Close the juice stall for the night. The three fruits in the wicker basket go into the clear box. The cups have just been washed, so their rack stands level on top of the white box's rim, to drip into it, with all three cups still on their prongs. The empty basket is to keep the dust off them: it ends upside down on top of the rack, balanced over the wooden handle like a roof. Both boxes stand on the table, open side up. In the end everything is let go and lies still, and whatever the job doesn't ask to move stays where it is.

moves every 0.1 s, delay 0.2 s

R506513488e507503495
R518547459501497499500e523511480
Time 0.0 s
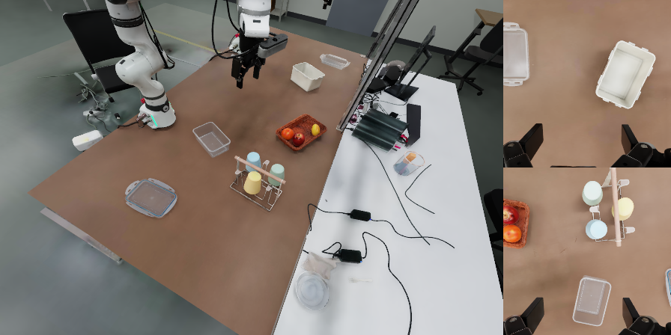C554 R502604417497600498439497421088e400550474 L628604655504600499448501415088e522550716

R528593422501495499500e542523461
R523585429502496500500e538521464
R519611414503495500500e546532451
R512614416503495499500e542537449
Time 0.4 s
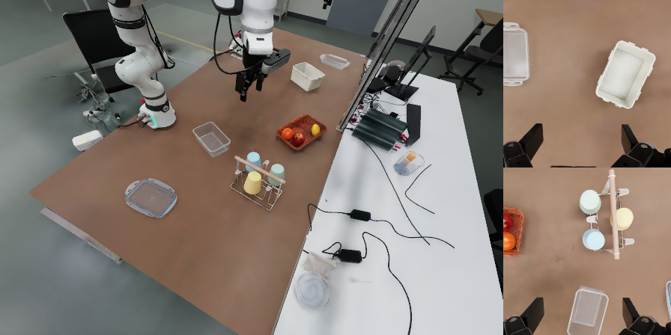C554 R506616406499600498441497420088e404553470 L628604655504600499448501415088e522550716

R508595429502495498500e533534456
R505560455502497498500e520524470
R506523480502498498500
R509495497501498497500
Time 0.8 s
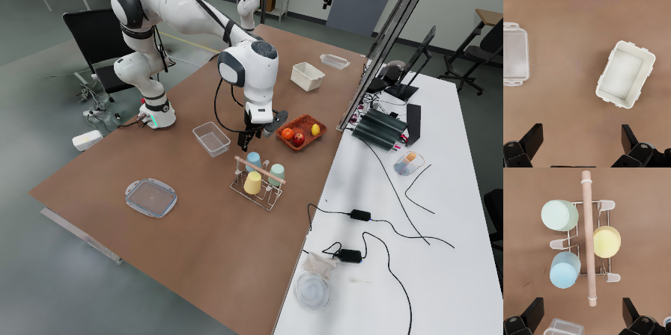C554 R508651382497600499444498417088e416562457 L628604655504600499448501415088e522550716

R509483504501498497500
R507484504501499497500
R503489504
R501493504
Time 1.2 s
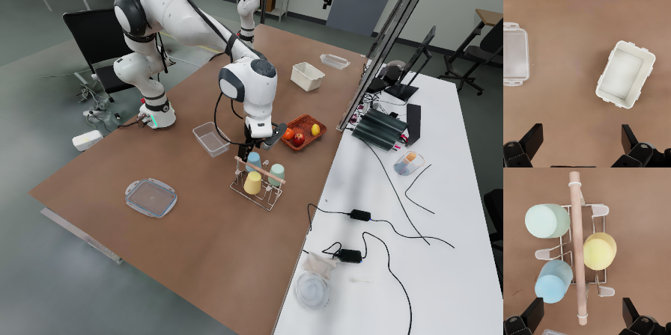C554 R509656378498600499445498417088e418565453 L628604655504600499448501415088e522550716

R499497503
R499499502
hold
hold
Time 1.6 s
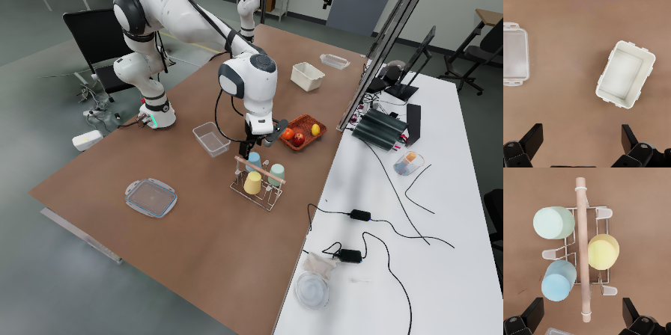C554 R510653379500600500445500416088e418564454 L628604655504600499448501415088e522550716

hold
hold
R502505498500500500460
R505508496500499500460
R512519492500499500460
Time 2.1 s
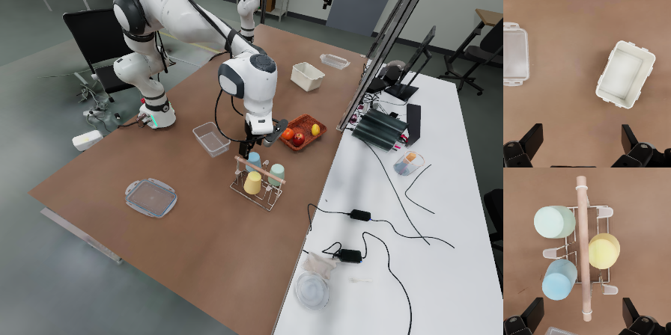C554 R510653379500600500445500416088e418564454 L628604655504600499448501415088e522550716

R520529489500499500466
R526538485500499500481
R532544482499498499490
R529545483
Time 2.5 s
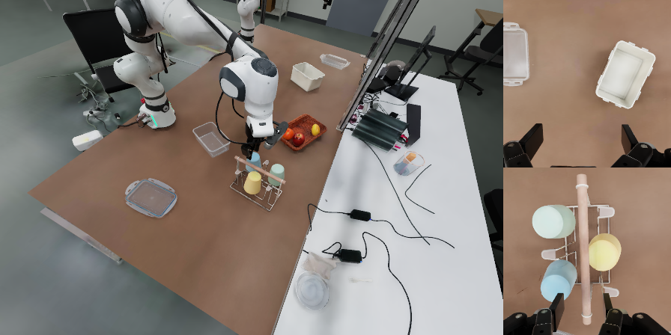C554 R511656379499600501446500416043e419566453 L628604655504600499448501415088e522550716

R525543485
R518538489
R513533493
R510524495
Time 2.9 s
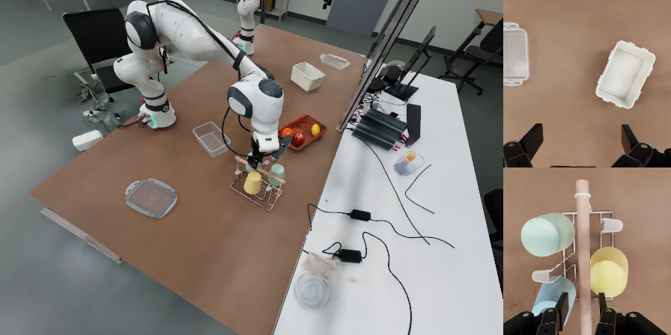C554 R516669375499600502447501415038e425573448 L628604655504600499448501415088e522550716

R508518496
R507511497
R506507497
R506505497
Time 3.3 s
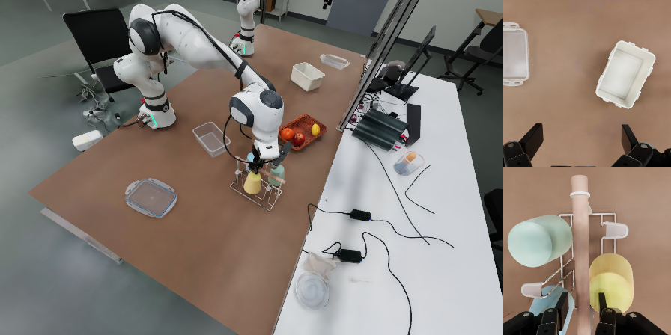C554 R518676375499600502447501415038e427576446 L628604655504600499448501415088e522550716

R506505497
R505505498
R503504499
R502503499499500501462
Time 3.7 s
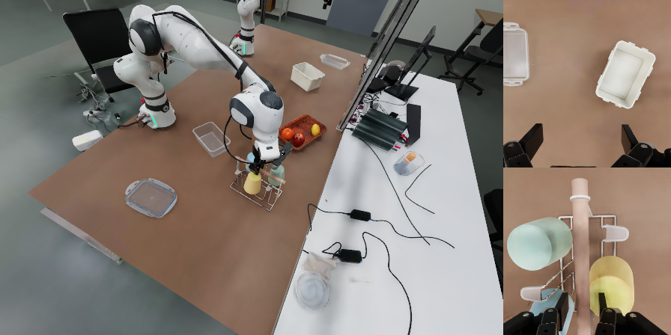C554 R518676374500600501447501415038e427576446 L628604655504600499448501415088e522550716

R500501499499500501462
R500499498499500501463
R499499498500500501478
R499500498500500501484
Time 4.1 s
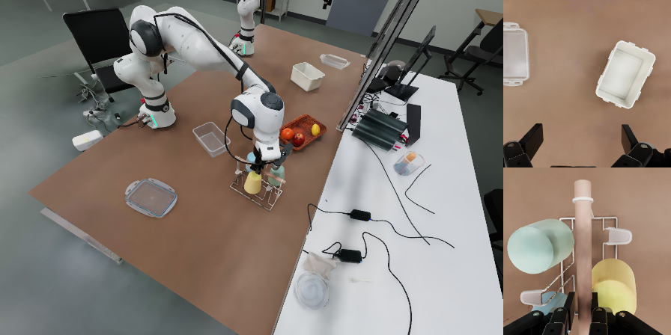C554 R519677374500600501447501415019e428577446 L628604655504600499448501415088e522550716

R499500498500500501484
R499499498500500501484
R498500498
R498500498
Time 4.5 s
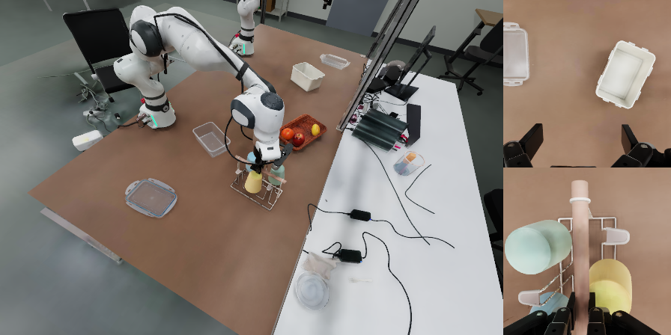C554 R520677374500600501447501415016e428577446 L628604655504600499448501415088e522550716

R498500498
R498500498
R498493499
R498486499
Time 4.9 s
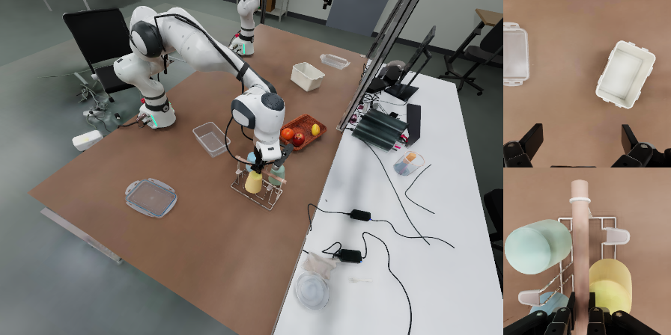C554 R520677374500600501447501415016e428577446 L628604655504600499448501415088e522550716

R498468499
R498450499
R500432499
R500420500
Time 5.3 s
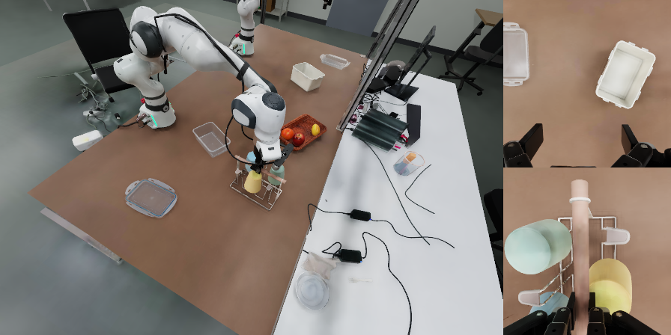C554 R519676374498600501447500415016e428577446 L628604655504600499448501415088e522550716

R499415501
R499415502
R499420503
R500424503
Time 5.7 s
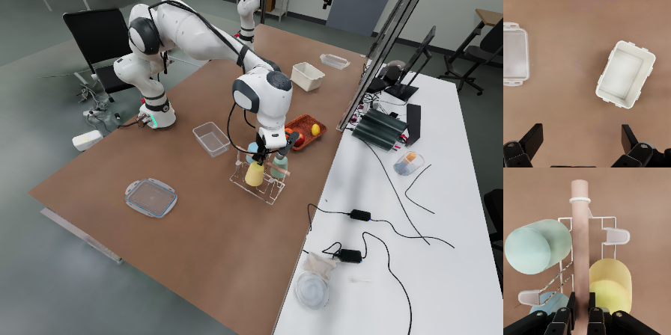C554 R519657373498600501447500415016e427575447 L628604655504600499448501415088e522550716

R501439502
R502452502
R503469502
R503481501
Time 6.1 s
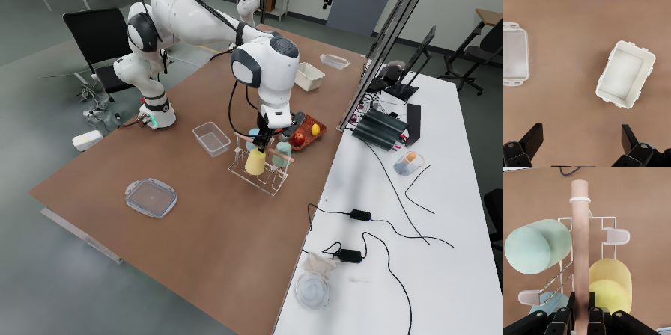C554 R518638373498600501447500415016e426574447 L628604655504600499448501415088e522550716

R504489501
R504491501
R504491501
R504489501
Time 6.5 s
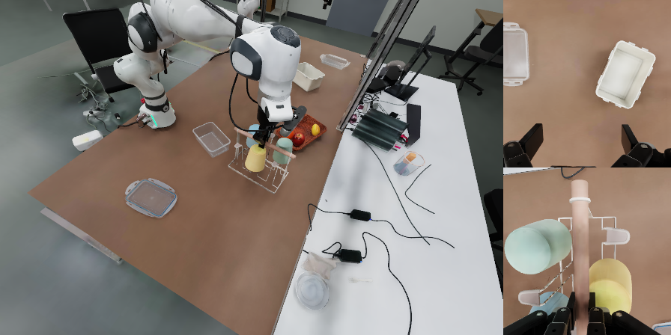C554 R518635373498600501447500415016e426574447 L628604655504600499448501415088e522550716

R503489502
R502491502
R501495503
R499498503
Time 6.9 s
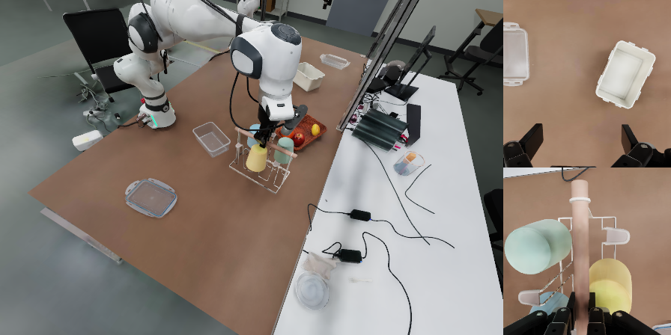C554 R519633373499600500447500415016e426575447 L628604655504600499448501415088e522550716

R499500502
R498500502
R498500502
R499500502
R499500502
R499500502
R499500502
R499500502
R499500501
R499500501
hold
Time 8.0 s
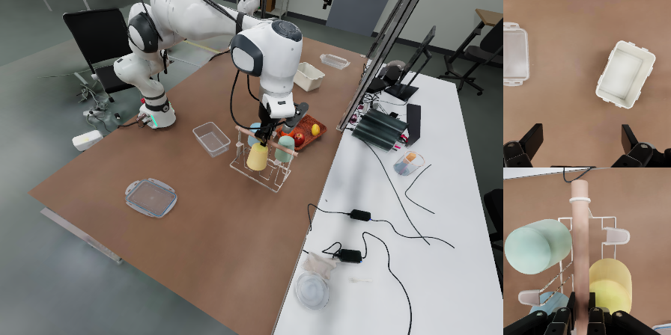C554 R519632374499600500447500415016e427574447 L628604655504600499448501415088e522550716

hold
R505502506e500498503
R521505524e506500509
R544509553e515502518
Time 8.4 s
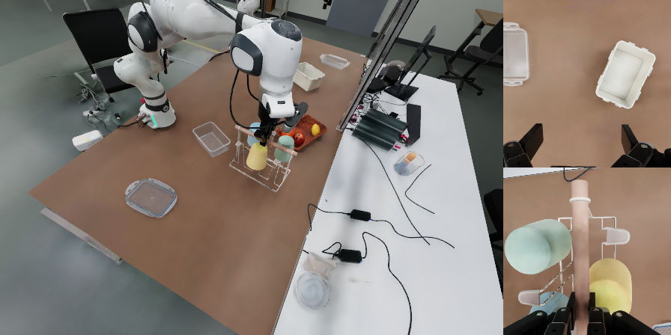C554 R519632374499600501447500415016e427574448 L628604655504600499448501415088e522550716

R569513589499502499490e525504530
R588518625499503499490e532507542
R569516599499503499490e526507533
R569520617499503499490e528510539
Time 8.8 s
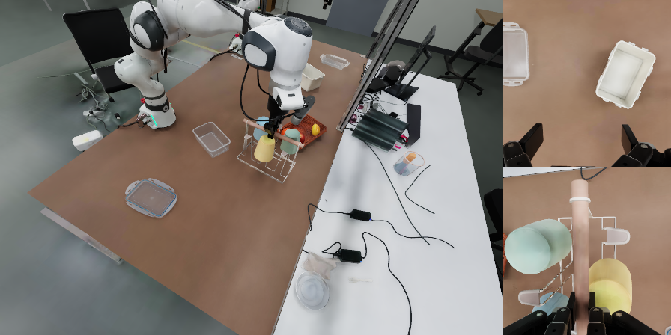C554 R527633385499600501448500414016e429574451 L628604655504600499448501415088e522550716

R567523636499504499490e529513546
R550520600499505499490e523512534
R551523633499504499490e524514546
R545526659499504499490e523516556
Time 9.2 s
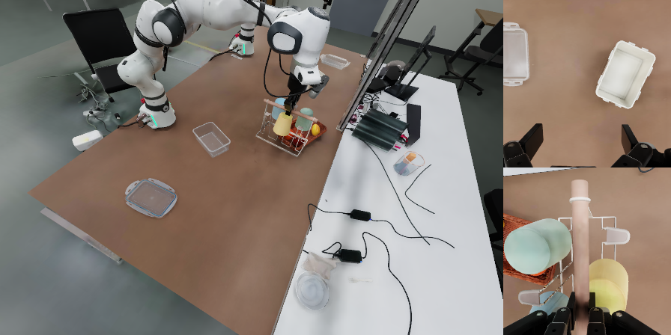C554 R550638431498600501448500415016e437575466 L628604655504600499448501415088e522550716

R533520621499504498490e517513543
R526523646499504498490e515515553
R513524658499505498490e511515558
R508519614499505499490e508513543
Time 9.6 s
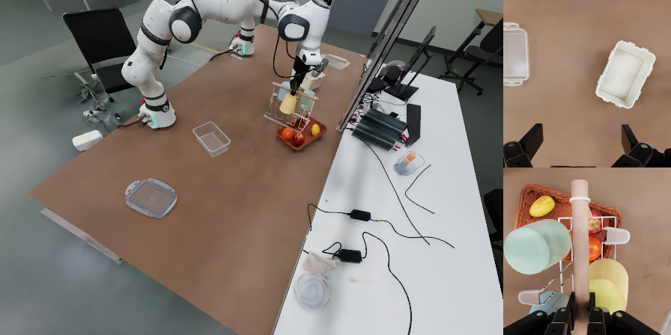C554 R561644476498600501447500415016e442577482 L628604655504600499448501415088e522550716

R499520627499504499490e505514549
R491520626499504499490e502515549
R485520626499505498490e499515549
R484518613499504498490e498514545
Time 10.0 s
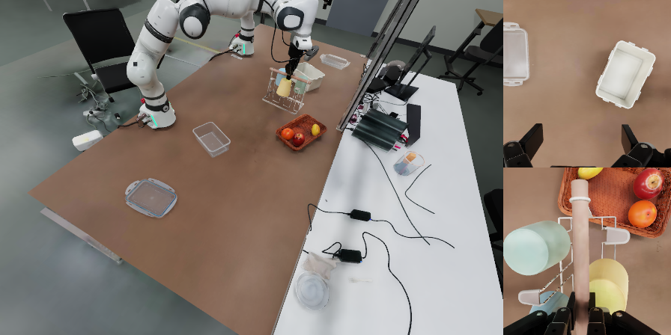C554 R560649519498600501446499416016e443579497 L628604655504600499448501415088e522550716

R489514580499504498490e499513533
R500509539500504498490e502511518
R510505508500504497490
R516503492500504497490
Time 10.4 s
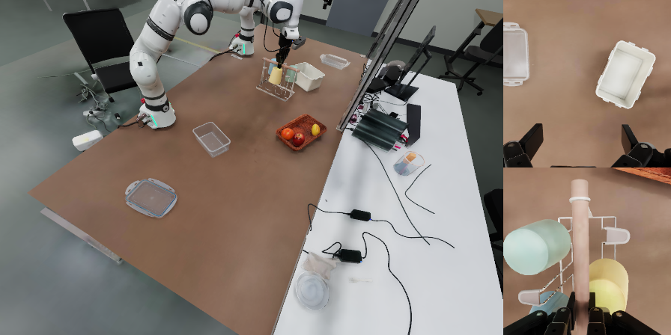C554 R551654554497600500445499416016e441581509 L628604655504600499448501415088e522550716

R516503491500504498490
R512503496500503498490
R510503501
R509503504
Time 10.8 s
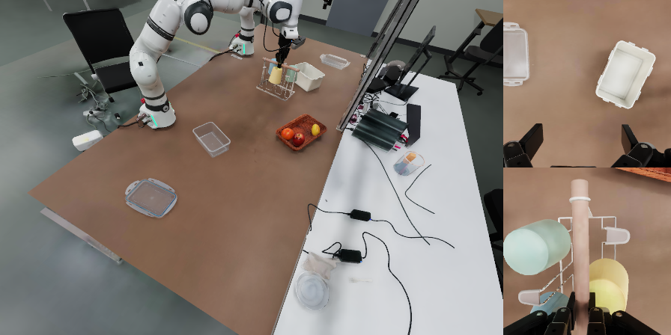C554 R552654554498600499444499417016e441581510 L628604655504600499448501415088e522550716

R507503504
R505502504
R503501503
R501499503
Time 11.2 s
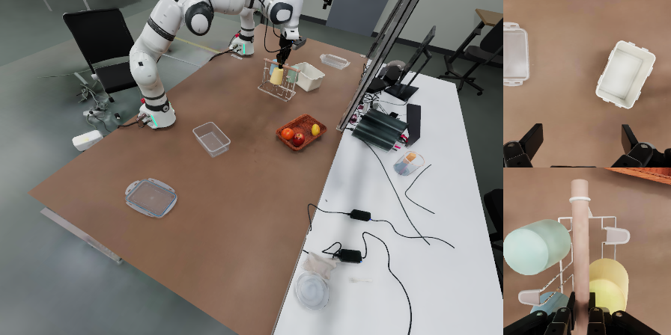C554 R554655553500600500443499418016e442582510 L628604655504600499448501415088e522550716

R499499502
R498498500
R498499499
R498499499
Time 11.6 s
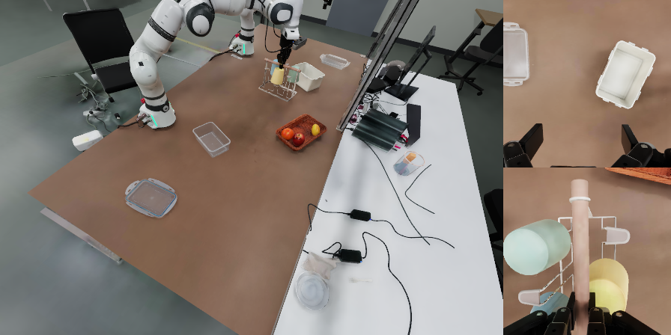C554 R555655554500600499443500418016e442583511 L628604655504600499448501415088e522550716

R498499499
R498499499
R498499499
R498499499
R498499499
R498503499
R498506499
R498516499
R498525499
R499534499
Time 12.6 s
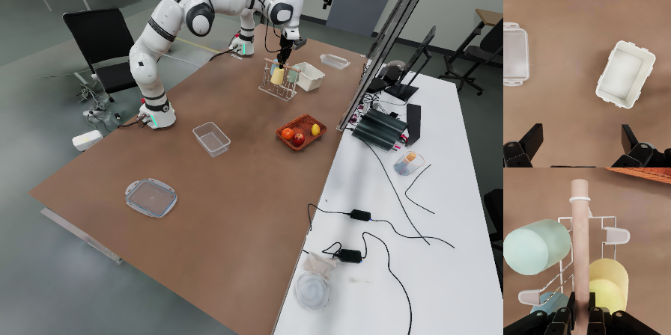C554 R555655554500600500442500418016e442583511 L628604655504600499448501415088e522550716

R500538500
R501540500
R501539500
R500534500
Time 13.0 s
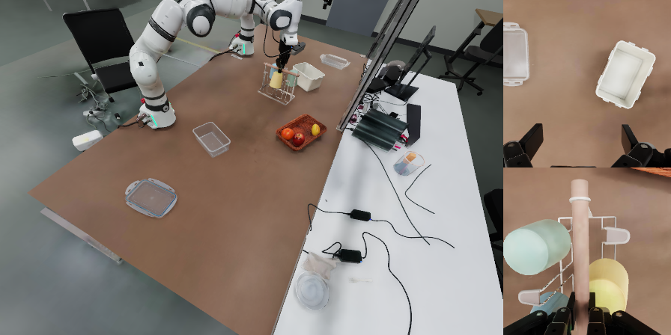C554 R554662554499600499442499418016e443584511 L628604655504600499448501415088e522550716

R500529500
R500524500
R500520500
R500516500
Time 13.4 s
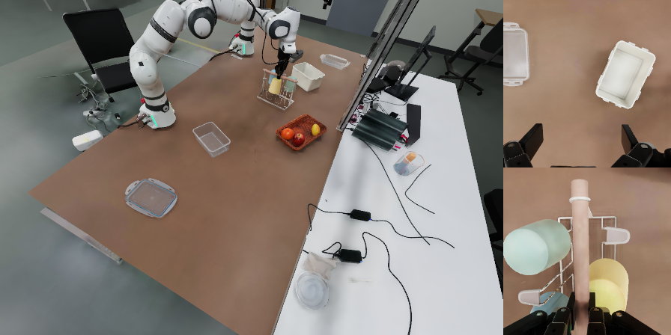C554 R554672554499600499442499418016e444585511 L628604655504600499448501415088e522550716

R500512500
R500509500
R500506500
R501505500
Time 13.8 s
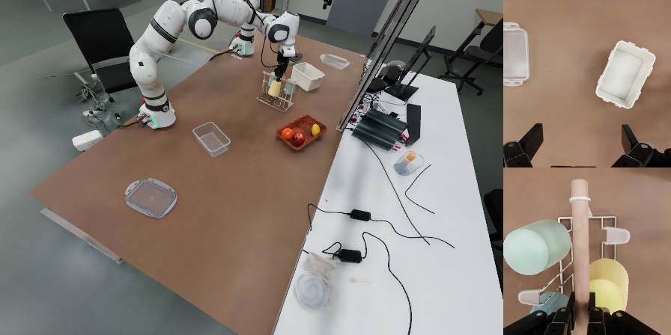C554 R554677554499600499442499418016e444586512 L628604655504600499448501415088e522550716

R501505500
R501505500
R500504500
R499503500501500500519
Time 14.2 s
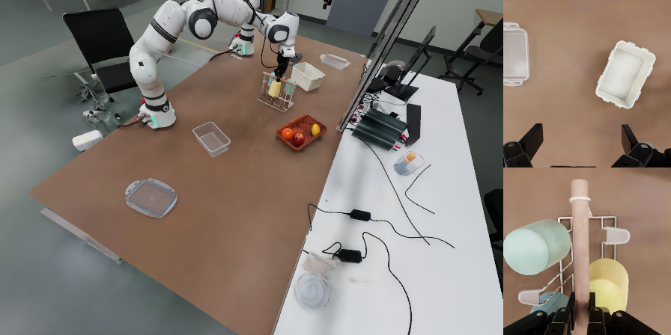C554 R554677554499600499442499418016e444586512 L628604655504600499448501415088e522550716

R498502500500500500519
R498502500500499500519
R497502500500499501512
R496503499
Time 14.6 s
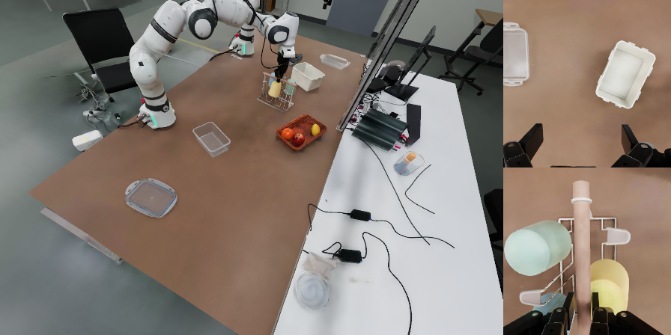C554 R555677554501600500442500418029e444586512 L628604655504600499448501415088e522550716

R496504499
R496503499
R497502500
R498501500
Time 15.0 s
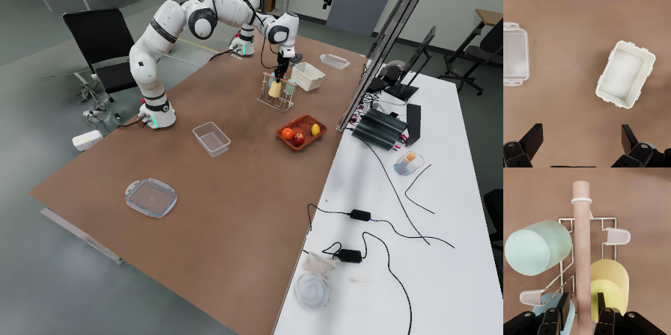C554 R555678554500600500442500418035e444586512 L628604655504600499448501415088e522550716

R498501500
R498501500
R498493499
R498486499
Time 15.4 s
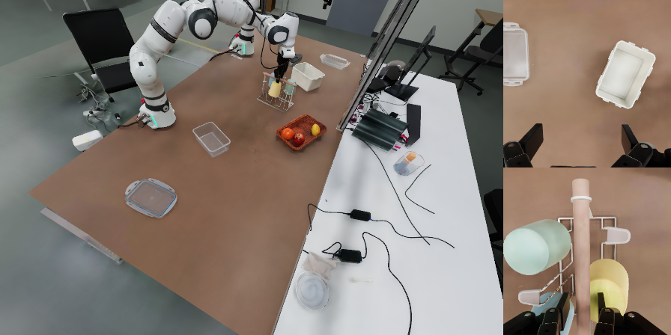C554 R555678554500600500443500418035e444586511 L628604655504600499448501415088e522550716

R497466501500500500540
R496448503500500500540
R487438510500500500540
R480435517500501499540
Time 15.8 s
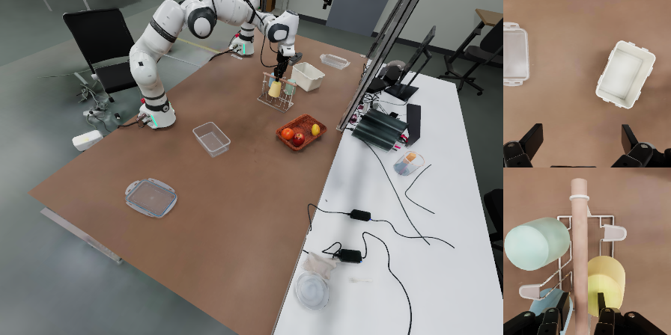C554 R553674554499600500443499418042e443584511 L628604655504600499448501415088e522550716

R480449518500501499527
R482465516499502499514
R489484509
R495497503499503500500
